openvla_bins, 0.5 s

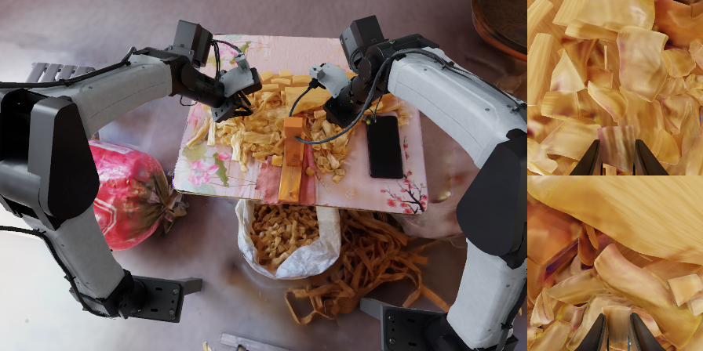R 164 -141 634, -17 14 97, 70 -68 22, 15. L -41 -165 647, 66 11 75, 24 91 -34, 21. Camera 611, -5 -33 -94

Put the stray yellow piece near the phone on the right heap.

128 128 128 128 128 128 31 128 128 128 128 128 128 48
